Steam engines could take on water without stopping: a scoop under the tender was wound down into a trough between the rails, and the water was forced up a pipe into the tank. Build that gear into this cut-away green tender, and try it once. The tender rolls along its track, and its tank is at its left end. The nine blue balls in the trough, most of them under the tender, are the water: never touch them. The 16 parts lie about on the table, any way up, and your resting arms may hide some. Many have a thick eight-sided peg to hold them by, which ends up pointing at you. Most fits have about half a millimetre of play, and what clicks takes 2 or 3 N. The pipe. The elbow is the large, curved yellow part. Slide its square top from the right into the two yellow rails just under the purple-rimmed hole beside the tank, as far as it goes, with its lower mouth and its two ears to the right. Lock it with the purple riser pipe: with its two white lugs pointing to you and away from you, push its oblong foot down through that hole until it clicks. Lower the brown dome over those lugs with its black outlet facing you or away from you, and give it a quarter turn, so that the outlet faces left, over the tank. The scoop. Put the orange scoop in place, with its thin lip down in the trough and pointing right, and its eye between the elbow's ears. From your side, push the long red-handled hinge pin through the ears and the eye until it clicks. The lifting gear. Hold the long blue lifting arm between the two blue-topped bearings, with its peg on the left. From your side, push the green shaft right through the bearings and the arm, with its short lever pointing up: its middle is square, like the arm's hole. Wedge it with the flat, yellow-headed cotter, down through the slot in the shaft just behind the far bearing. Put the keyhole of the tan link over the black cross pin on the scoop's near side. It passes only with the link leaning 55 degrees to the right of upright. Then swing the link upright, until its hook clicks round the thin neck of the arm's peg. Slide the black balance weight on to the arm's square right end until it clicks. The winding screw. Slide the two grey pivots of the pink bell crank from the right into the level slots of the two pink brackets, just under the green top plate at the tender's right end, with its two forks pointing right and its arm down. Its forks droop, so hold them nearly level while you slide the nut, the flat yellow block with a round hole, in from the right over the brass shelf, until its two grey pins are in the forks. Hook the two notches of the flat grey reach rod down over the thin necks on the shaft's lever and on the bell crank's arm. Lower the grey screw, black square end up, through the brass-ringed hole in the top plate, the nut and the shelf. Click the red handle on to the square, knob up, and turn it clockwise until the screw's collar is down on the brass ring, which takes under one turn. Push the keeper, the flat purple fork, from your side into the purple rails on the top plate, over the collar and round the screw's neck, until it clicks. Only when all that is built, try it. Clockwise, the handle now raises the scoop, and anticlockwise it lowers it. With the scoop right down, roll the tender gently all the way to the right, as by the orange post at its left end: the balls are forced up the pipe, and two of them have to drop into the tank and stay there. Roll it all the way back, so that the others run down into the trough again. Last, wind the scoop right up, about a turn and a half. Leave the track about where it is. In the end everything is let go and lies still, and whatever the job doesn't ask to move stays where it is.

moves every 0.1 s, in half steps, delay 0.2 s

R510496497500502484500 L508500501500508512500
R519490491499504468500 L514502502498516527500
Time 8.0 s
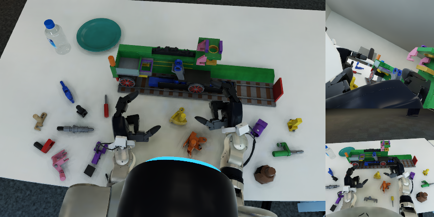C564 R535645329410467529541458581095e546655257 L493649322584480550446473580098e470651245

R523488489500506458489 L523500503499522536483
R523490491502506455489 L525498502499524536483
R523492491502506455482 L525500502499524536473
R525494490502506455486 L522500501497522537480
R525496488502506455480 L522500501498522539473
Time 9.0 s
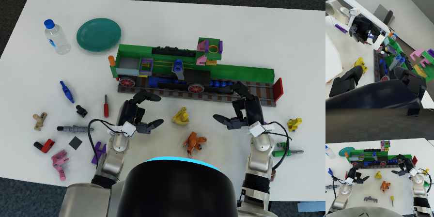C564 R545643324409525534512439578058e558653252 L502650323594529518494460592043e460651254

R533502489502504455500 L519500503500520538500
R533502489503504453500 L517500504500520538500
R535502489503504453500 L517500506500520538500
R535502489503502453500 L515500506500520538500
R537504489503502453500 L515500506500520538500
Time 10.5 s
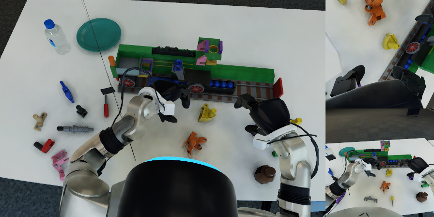C564 R561650316473590535448456573056e574643245 L517653322536590476567493574040e459639286

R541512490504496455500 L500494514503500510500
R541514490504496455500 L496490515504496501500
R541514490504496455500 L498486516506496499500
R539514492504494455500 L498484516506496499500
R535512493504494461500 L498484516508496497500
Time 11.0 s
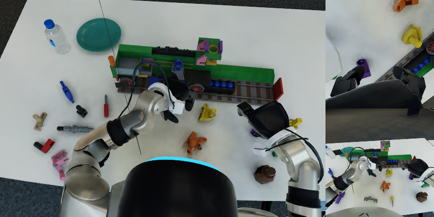C564 R567655314502594535431476569056e577640243 L518654321524593472572502570040e461636291

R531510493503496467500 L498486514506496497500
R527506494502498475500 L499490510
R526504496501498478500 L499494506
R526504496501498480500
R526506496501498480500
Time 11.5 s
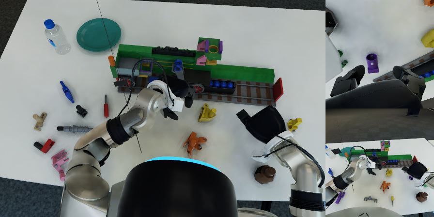C564 R571658312520591536424492564056e578639241 L518653323526593475570500571040e461635291

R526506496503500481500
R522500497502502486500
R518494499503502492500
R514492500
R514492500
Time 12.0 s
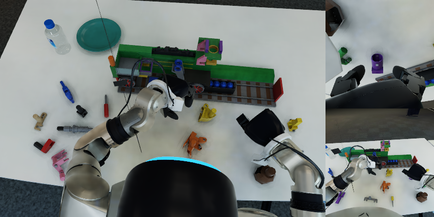C564 R573660311528589537421500562056e578638240 L518652324526593475570499571040e461635291

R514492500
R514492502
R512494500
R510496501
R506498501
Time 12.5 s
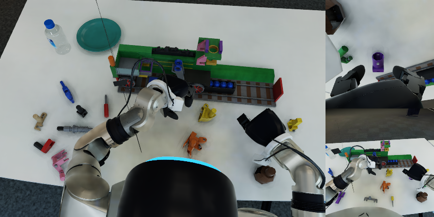C564 R574660311529588537421500562055e578638240 L517652324526593475570499571040e461635291

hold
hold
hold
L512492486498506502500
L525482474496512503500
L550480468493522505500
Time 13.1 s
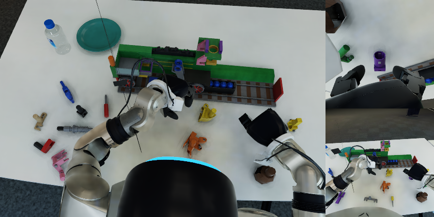C564 R575660311530588537422500563055e578638240 L518652324525594475571500571040e463635292

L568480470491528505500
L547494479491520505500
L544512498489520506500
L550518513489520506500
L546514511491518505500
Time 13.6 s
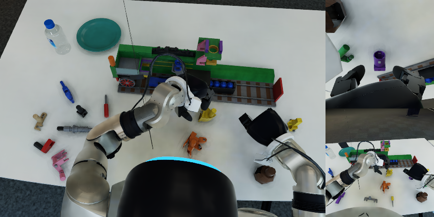C564 R575660311530588537422500563055e578638240 L528648320518593469580504559040e470631296

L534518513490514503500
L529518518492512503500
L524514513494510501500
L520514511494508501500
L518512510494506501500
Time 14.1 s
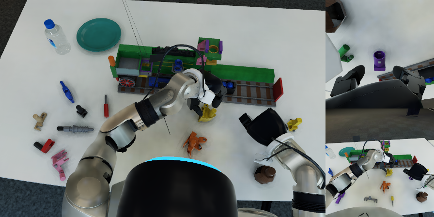C564 R575660311530588537422500563055e578638240 L537651324512592463587509549040e479626298

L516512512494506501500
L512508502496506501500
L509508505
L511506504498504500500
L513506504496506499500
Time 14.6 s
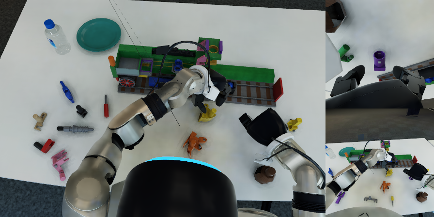C564 R575660311530588537422500563055e578638240 L539653327510592462588510547040e484623299

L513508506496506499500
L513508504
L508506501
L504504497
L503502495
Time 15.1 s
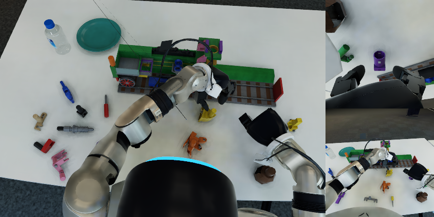C564 R575660311530588537422500563055e578638240 L541654329509592461589511545040e487620299

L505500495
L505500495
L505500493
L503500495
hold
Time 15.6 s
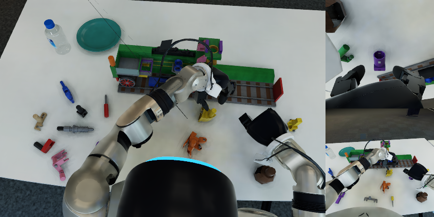C564 R575660311530588537422500563055e578638240 L542654329509591460589511545040e488620299

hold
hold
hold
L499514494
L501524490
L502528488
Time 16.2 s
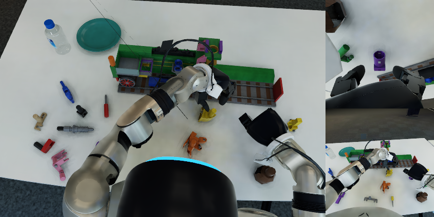C564 R575660311530588537422500563055e578638240 L542654328509591460589511544040e488620299

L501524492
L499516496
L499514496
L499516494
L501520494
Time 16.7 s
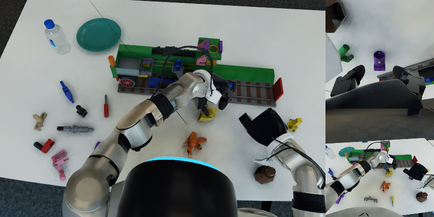C564 R575660311530588537422500563055e578638240 L542658327510591459589510544040e488623298

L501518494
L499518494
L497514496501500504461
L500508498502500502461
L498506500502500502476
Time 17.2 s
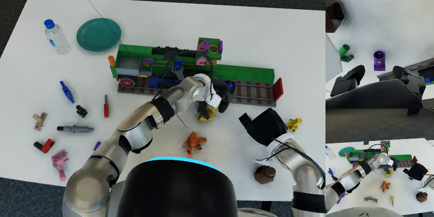C564 R575660311530588537422500563055e578638240 L543661325509591459589511544026e488624297

L498504500502500502491
L496504501500500502491
L496504501500500502491
L496504501
L496504501
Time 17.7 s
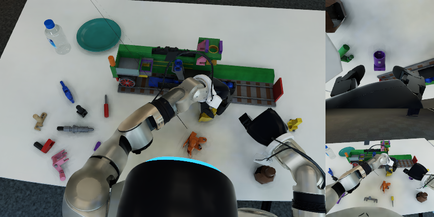C564 R575660311530588537422500563055e578638240 L543662325509591460589510544011e488624297

L498504500
L498504500
L498504500
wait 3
L496486499
L496472499502500502492
L487468492513512506492
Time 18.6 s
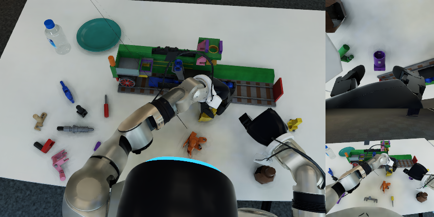C564 R575660311530588537422500563055e578638240 L542662325508591460589511544011e487624297

L480472485524522511492
L471482482529528516492
L473486482531530518492
L474490486531530518492
L474492490531530518492
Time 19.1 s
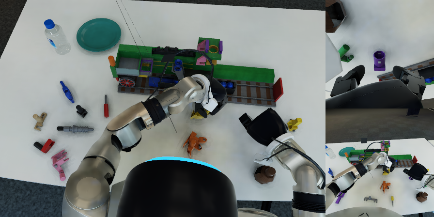C564 R575660311530588537422500563055e578638240 L536658323494596474593515534011e480625299

L473492492531532516492
L471492492531530516492
L471492494531530516492
L473492496531530516492
L474492500531530518492
